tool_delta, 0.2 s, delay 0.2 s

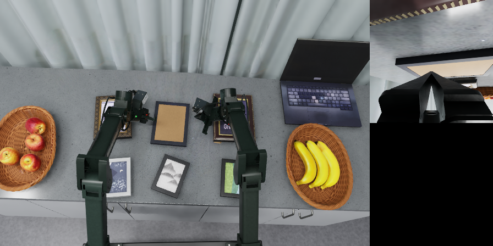R 92 1082 546, -67 71 22, -32 0 -95, 0. L -119 1080 552, 45 79 42, -87 28 40, 0. Camera 1135, 3 90 43, 100 -4 0

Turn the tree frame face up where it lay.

R497498500500499503500 L493504501498497499500
